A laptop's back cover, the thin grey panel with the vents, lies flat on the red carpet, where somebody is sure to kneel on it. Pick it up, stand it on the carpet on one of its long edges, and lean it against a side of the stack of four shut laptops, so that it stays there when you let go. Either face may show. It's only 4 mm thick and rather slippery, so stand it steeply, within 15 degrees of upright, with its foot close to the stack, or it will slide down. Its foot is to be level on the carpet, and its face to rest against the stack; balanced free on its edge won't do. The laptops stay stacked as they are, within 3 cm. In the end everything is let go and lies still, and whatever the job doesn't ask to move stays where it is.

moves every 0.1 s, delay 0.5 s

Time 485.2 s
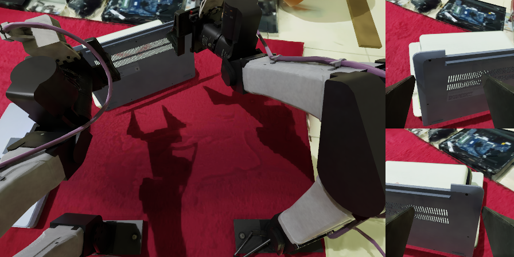C566 R493590363433510574574514565088 L437591335481506598596482520087

R463489461504483508500 L532498498508515501500
R463494463504483508500 L532502499507516502500
R462490466502482507500 L532501501504516501500
R461494468499482506500 L532502503502516501500
R461498469498482506500 L532499504503516500500
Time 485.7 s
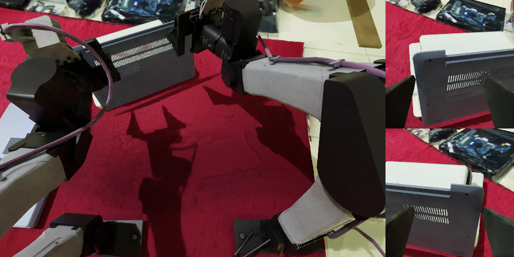C566 R493590363433508574574513566088 L437590334481504598596482520087

R460501470498482505500 L531499504503516500500
R460504471496482505500 L532498503502516499500
R460506471496482504500 L532496503503516499500
R460505471496482504500 L532495504504516499500
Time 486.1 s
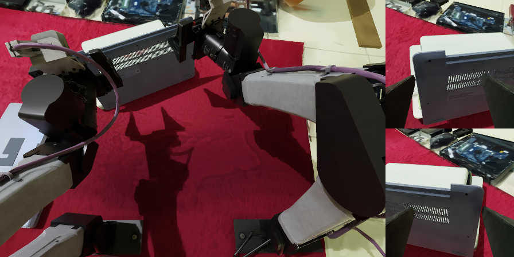C566 R494591360433501574574510566088 L437593333481499598597483519087

R460506471496483504500 L532495504503516499500
R460506471496482504500 L532495504503516499500
R460505471496482504500 L532494504503516499500
R460503471496482504500 L532494504502516499500
